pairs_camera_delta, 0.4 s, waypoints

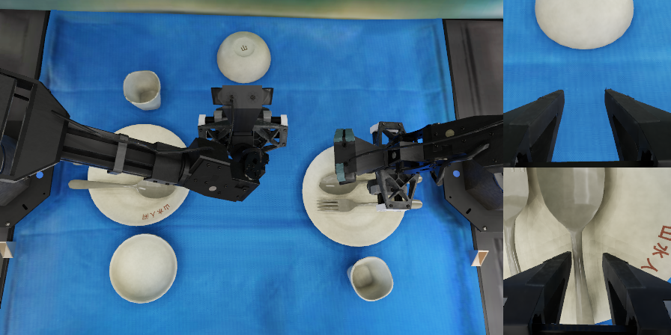R 230 20 664, -11 23 97, 1 -97 23, 22. L -17 -115 654, -1 -67 74, 100 0 1, 29. Camera 678, 2 -24 -97

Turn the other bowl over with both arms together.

R: position x=-19 y=-48 z=-89 rotation rx=+1.9 ry=-0.6 rz=+9.0 grip=+1 | L: position x=+0 y=+0 z=+0 rotation rx=+0.0 ry=+0.0 rz=+0.0 grip=+1
